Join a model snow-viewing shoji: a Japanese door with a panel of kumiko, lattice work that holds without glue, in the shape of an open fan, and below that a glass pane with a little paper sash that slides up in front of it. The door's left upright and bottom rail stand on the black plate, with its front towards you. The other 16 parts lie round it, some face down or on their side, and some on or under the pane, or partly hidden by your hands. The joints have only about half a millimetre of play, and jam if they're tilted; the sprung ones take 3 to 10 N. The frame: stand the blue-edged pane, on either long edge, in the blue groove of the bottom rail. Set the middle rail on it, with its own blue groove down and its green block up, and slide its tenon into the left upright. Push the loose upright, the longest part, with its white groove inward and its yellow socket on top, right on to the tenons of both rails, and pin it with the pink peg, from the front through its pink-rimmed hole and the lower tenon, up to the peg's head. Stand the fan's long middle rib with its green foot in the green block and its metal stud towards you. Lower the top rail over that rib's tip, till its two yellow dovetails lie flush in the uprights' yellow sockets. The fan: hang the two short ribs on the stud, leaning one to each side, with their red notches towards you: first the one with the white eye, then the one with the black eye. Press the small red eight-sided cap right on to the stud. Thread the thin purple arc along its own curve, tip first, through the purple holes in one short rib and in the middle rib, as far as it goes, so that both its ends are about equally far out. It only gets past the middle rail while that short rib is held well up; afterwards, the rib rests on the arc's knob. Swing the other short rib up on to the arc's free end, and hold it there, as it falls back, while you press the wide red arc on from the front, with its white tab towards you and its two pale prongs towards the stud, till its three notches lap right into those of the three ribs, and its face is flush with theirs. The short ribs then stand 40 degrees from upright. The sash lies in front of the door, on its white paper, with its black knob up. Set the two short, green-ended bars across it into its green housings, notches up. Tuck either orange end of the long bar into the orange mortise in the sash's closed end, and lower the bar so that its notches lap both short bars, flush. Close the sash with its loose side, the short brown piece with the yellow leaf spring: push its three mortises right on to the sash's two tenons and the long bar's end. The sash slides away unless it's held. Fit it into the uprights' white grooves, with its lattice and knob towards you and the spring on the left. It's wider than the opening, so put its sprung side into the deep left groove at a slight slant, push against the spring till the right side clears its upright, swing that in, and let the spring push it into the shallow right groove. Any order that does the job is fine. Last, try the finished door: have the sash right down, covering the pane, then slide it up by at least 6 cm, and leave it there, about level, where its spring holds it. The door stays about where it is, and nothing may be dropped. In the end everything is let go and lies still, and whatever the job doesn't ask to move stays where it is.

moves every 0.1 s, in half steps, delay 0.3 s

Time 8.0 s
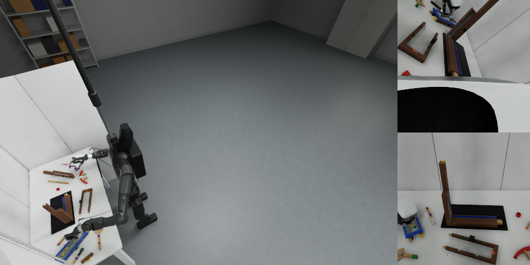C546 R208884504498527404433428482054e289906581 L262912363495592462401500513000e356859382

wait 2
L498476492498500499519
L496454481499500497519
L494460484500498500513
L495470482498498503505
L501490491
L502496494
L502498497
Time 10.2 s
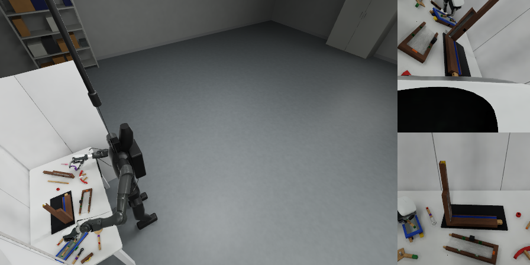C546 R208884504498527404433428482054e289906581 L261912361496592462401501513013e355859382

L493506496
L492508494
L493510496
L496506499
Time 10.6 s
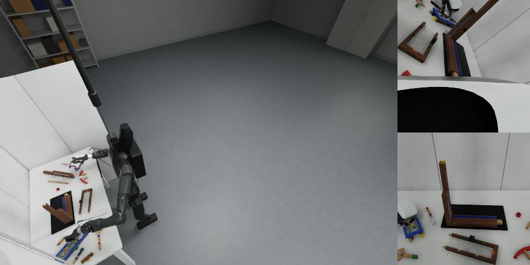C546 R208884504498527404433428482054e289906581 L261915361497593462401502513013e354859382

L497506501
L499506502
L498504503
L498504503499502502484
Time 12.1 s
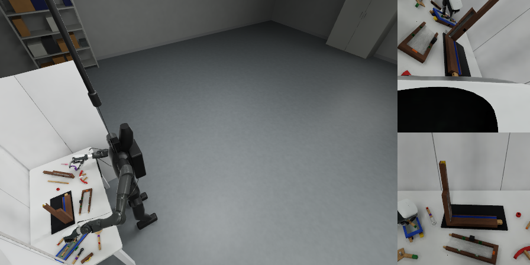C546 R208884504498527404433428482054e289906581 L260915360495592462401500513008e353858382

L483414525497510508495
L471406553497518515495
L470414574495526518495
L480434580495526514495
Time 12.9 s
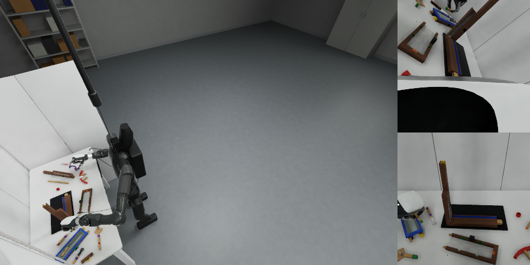C546 R208884504498527404433428482054e289906581 L255897379480591465405491531008e356852380

L504462570498524506495e503470492
L507462568497524505495
L509460566497524505495
L511464570498526503495
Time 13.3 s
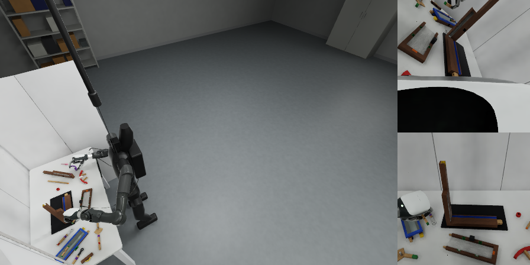C546 R208884504498527404433428482054e289906581 L256892392472591468411489545008e357849379

L517472572499526502495
L520474574499528502495
L522478571500528500495
L525484570501528498495e493470496
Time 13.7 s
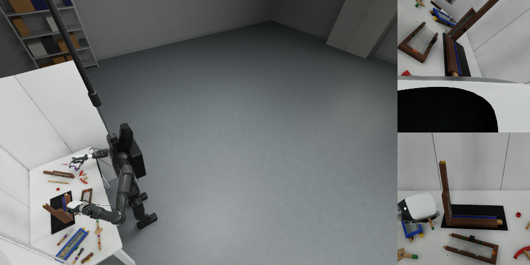C546 R208884504498527404433428482054e289906581 L258886405466590472420488558008e357846378

L527488571499528497495e491466496
L523486559499524497495
L520488559502526497495
L524496564504530493495
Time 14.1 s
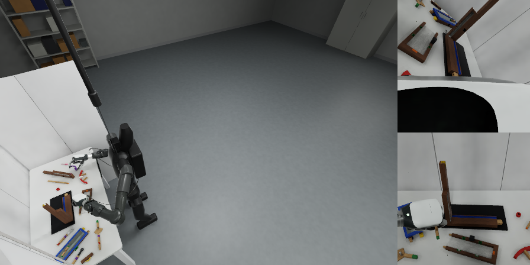C546 R208884504498527404433428482054e289906581 L264886419465591479431490572008e356843378

L519500554503526495495e478476497
L514508555507526493495e465474498
L509512554508528488495
L493522553514528486495
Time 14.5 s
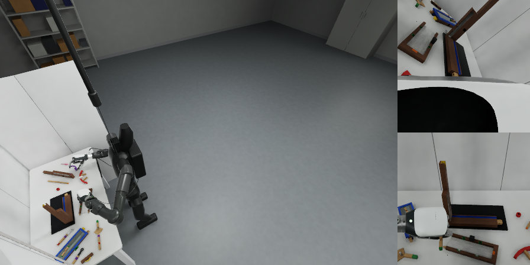C546 R208884504498527404433428482054e289906581 L269886429467594488444490582008e353840378

L480534554518526483495
L458544544519518486495e400484517
L443542534516514491495e392478524
L434534526513510495495
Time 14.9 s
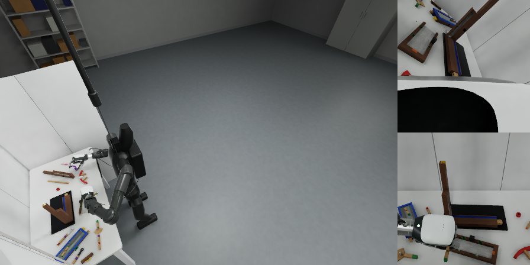C546 R208884504498527404433428482054e289906581 L270892439476597503456486589008e343838378

L427532523510506499495
L427534526511506502495e412512537
L431538528511506502495e413516543
L431538528510504507495
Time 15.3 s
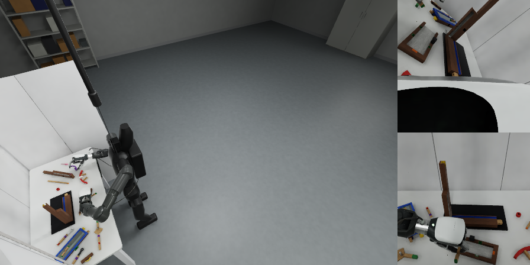C546 R208884504498527404433428482054e289906581 L260901443482597515460479589008e327838383

L434534530508504510495
L447532529507504507495e442530543
L463532526507504504495e449520540
L469528520504502505495
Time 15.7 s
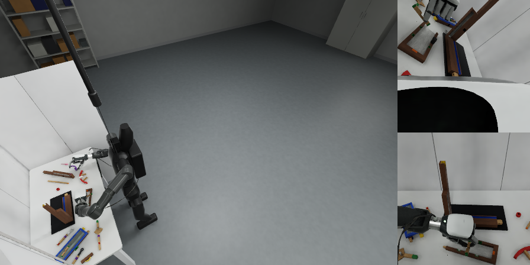C546 R208884504498527404433428482054e289906581 L247907446478595522463471588008e314842389

L471520514504502508495
L478516512504502508495
L486518510e472504524
L491516510e472498524
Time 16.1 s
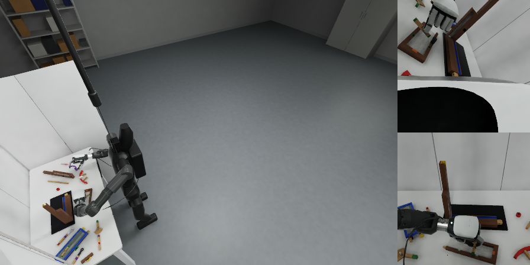C546 R208884504498527404433428482054e289906581 L242913449476594526465467588008e307847395

L487512508499504504495
L480502508502502508495
L484506506501502506495
L490508508
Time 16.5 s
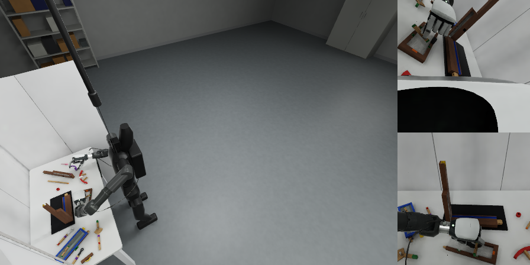C546 R208884504498527404433428482054e289906581 L241917449476593527465465587008e303849398

L494504508
L500500507e490496508
L501498506e492494504
L499498504
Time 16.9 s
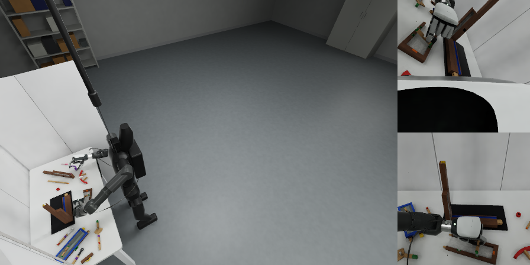C546 R208884504498527404433428482054e289906581 L238918449473592527466464587008e302851400

L495494504
hold
hold
hold
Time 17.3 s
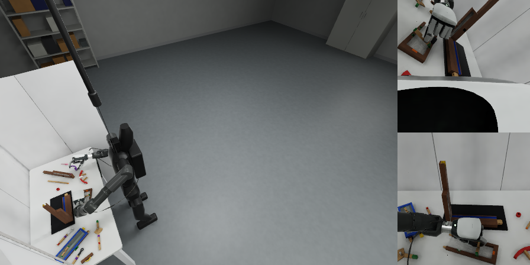C546 R208884504498527404433428482054e289906581 L239918450474592528467464587008e301851401

hold
hold
L497496501503500499495
L493494500504502498495
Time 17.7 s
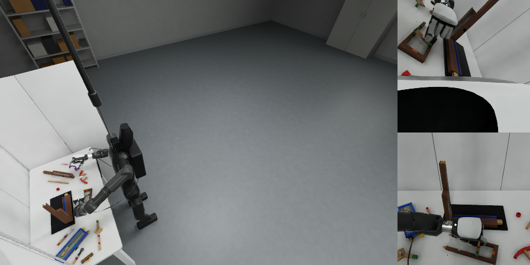C546 R208884504498527404433428482054e289906581 L238918450473592528467464587008e301851401

L492494497505502496495
L494496498503502495495
L498506499
L502514497
L505516496
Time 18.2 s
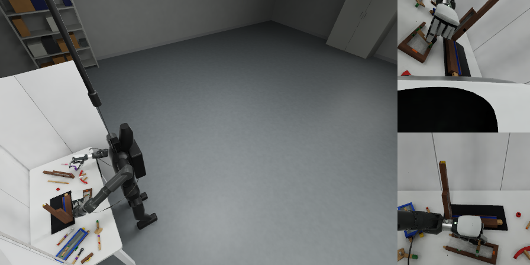C546 R208884504498527404433428482054e289906581 L237917450474592531467462586008e299851403

L506516494
L505512496496500495495
L507512497490502493495
L506510499487504494495
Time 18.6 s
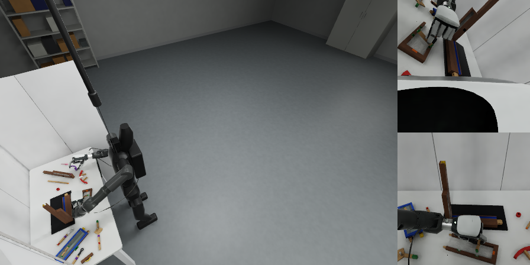C546 R208884504498527404433428482054e289906581 L236918449474592530468462587008e298850404

L506510502486504493495
L504510501484504494495
L504510501484504494495
L504508498483504493495
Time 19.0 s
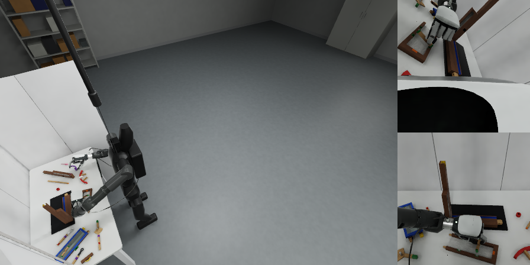C546 R208884504498527404433428482054e289906581 L236918449476594526469468589008e296849405

L503504499482504495495e480462515
L503506499480504494495e476460518
L502504501478506493495
L500502500480506494495
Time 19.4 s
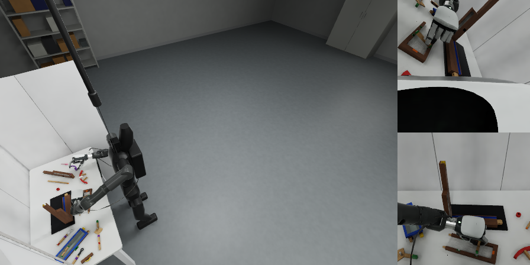C546 R208884504498527404433428482054e289906581 L237919449480597517469477592008e294844406

L502502501480504494495
L499502502488502497495
L493498503
L493500500
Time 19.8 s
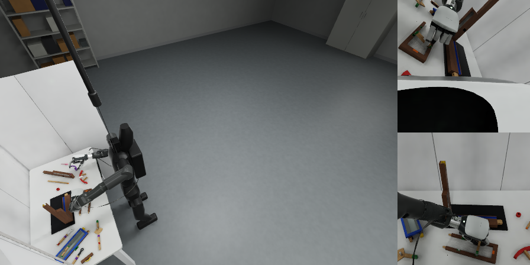C546 R208884504498527404433428482054e289906581 L237921449485599504471491595008e291839409

hold
hold
L503502499
L503502499
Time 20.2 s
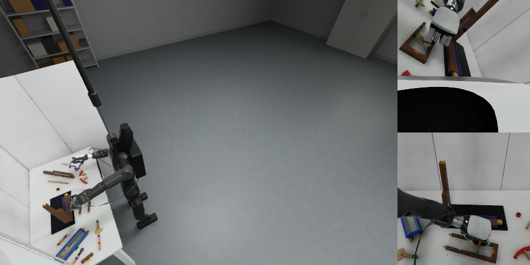C546 R208884504498527404433428482054e289906581 L236921450484599502472494596008e290838410

hold
L502500501502498501495
L500500500502496504495
L499500497501492506495
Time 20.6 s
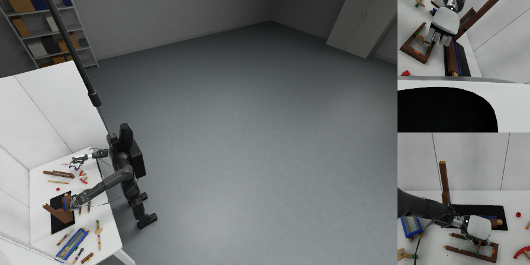C546 R208884504498527404433428482054e289906581 L236921450485599502472494596008e290838410

L497502493500490507495
L500502493502492508495
L500502493502492508495
L500502493500498507495e503498495
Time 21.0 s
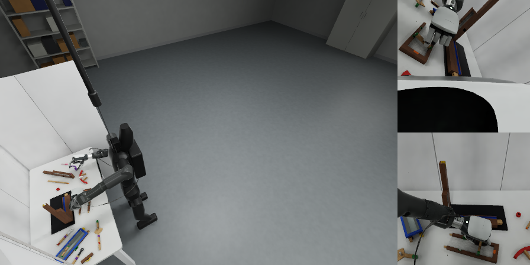C546 R208884504498527404433428482054e289906581 L236921450482598502470492595008e291837409

L499500494497504508495e499498502
L498502496497508508495
L499502497497508508495
L498502496498500506495
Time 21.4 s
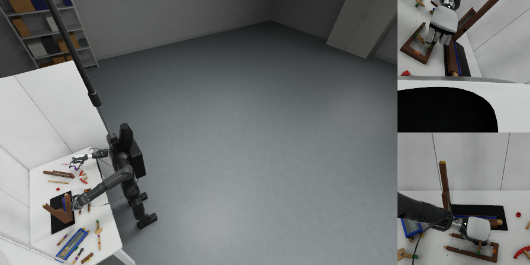C546 R208884504498527404433428482054e289906581 L236921450477597503468490594008e292837408

L499502497498492506495
L500502500498490506495
L503502499498490506495
L502502497497498505495
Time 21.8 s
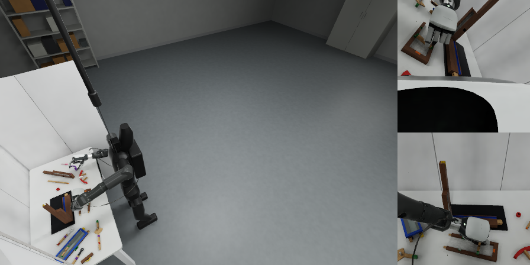C546 R208884504498527404433428482054e289906581 L235921450473596501471490595008e292837407

L504504498497506505495
L501502498497508505495
L503506495494508506495
L502506497491502503495
